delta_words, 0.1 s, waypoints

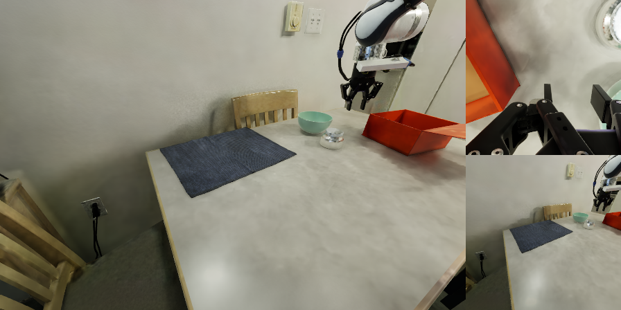R 490 222 736, 8 100 -3, -99 8 14, 45. Camera 363, 0 52 86, 100 1 0

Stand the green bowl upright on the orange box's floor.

R left 37 down 21 away 76 tipaway 1 ccw 10 tipleft 11 close 1
